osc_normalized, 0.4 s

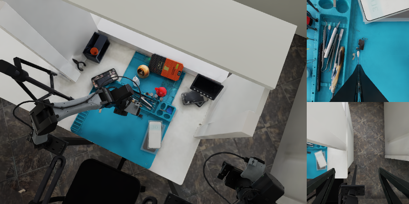R 275 -445 317, 46 1 -89, 0 -100 -1, 98. L 338 69 44, 3 -40 -92, -99 -11 2, 1. Camera 236 -111 1098, 18 8 -98, 42 -91 0

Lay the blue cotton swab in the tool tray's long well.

[0.000, 0.000, 0.000, 0.000, 0.000, 0.000, -1.00, 0.136, 0.250, 0.013, -0.003, 0.002, -0.020, 1.00]
